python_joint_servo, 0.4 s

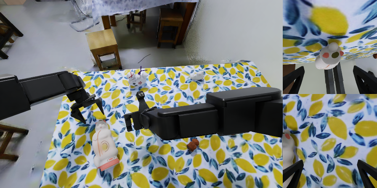R joints -44 16 99 -108 -93 -66 14, 406 41 84, 32 37 -87, 37 -90 -24, 100. L joints 47 -43 -84 75 117 47 -77, 415 246 69, -59 -40 -70, 46 -88 12, 87. Torso joints 29. Base. Camera 217 26 622, 50 0 -86, 1 -100 0
right.servo_j([-0.770, 0.285, 1.725, -1.884, -1.617, -1.158, 0.243])
right.gripper.move(0.100)
left.servo_j([0.824, -0.743, -1.462, 1.317, 2.034, 0.816, -1.344])
left.gripper.move(0.087)
torso.move(0.029)
base.move(0.000, 0.000, 0.000)

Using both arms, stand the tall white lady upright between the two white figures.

right.servo_j([-0.758, 0.182, 1.712, -1.886, -1.658, -1.208, 0.288])
left.servo_j([0.824, -0.742, -1.465, 1.316, 2.034, 0.816, -1.343])
